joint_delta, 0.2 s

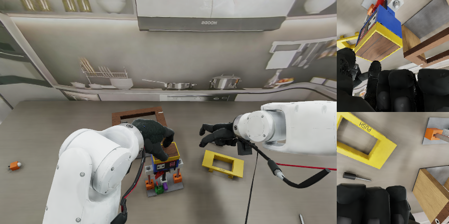R joints 12 -49 -49 -86 37 4 6, 499 -148 143, -35 64 -69, -83 12 54, 88, tips -61 -98 178, -57 -211 179, -15 -132 119, 0 -126 108, 13 -127 98. L joints 87 -99 -72 -127 93 -16 -72, 406 5 249, -10 -57 -82, 99 3 -14, 29, tips -12 136 189, -11 175 184, -9 142 118, 2 139 106, 16 129 87. Camera 96 -6 694, 72 1 -69, 3 -100 1

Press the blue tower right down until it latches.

R484523485456438560416501t501499500i501501500l500500500 L525502475504466492532502
